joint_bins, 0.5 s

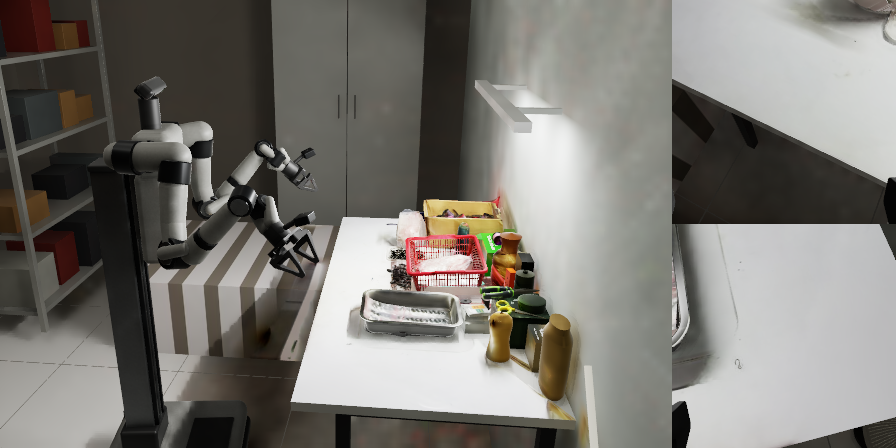R joints 1 18 39 -132 45 88 19, 501 -427 248, 68 -27 -68, -37 -93 0, 89. L joints 6 7 27 -143 30 89 19, 503 344 230, 70 24 -67, 33 -95 0, 89. Torso joints 703. Base. Camera 527 -1814 866, 3 94 -34, 100 -3 0

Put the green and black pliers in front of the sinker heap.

128 128 128 128 128 128 128 252 128 128 128 128 128 128 128 253 128 146 118 133
